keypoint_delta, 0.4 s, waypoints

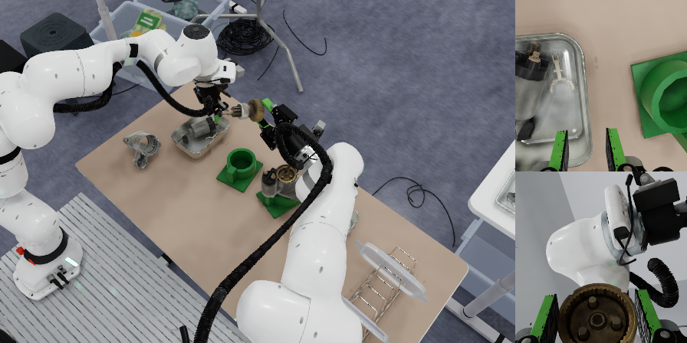R 11 943 823, -65 -23 72, -36 93 -3, 62. L -143 1136 972, 4 100 0, 72 -3 -69, 33. Camera 1303, 0 83 55, 100 0 0

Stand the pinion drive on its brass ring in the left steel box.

R500501500485537499514463501 L469418390590473538583472586
